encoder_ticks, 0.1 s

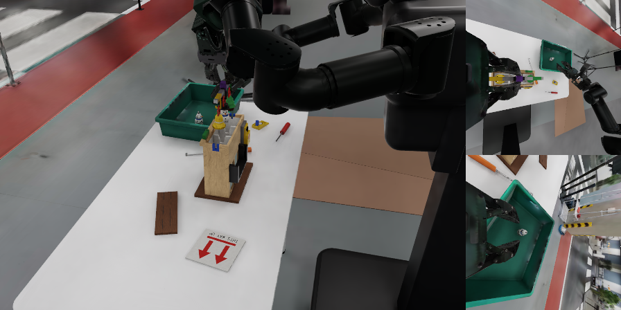R joints -50 -60 65 -76 -65 19 12, 614 -363 108, 69 33 -64, 42 -91 0, 50. L joints -90 35 -69 -105 41 68 -57, 471 -2 347, 2 -53 -84, -100 -3 -1, 18. Camera 152 1109 837, 21 -82 -54, -97 -25 0
1474,1363,2787,1181,1305,2266,2187,50,1020,2445,1262,854,2519,2818,1403,18

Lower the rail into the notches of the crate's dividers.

1474,1363,2787,1181,1305,2266,2187,50,1024,2446,1261,853,2517,2815,1405,5
